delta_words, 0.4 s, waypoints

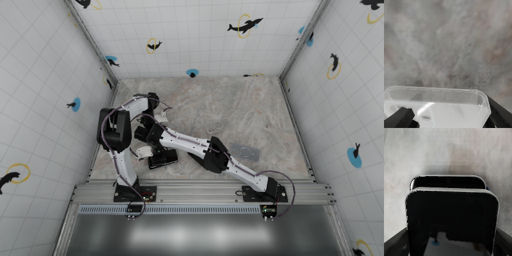R -209 817 286, -21 97 -14, -30 7 95, 71. L -265 831 455, -13 98 -12, 51 -3 -86, 52. Camera 852, -3 87 49, 100 4 0

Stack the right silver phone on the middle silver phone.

R right 3 down 5 away 1 tipnear 1 cw 1 tipright 1 open 21 L left 1 down 1 tipaway 1 tipright 1 open 41
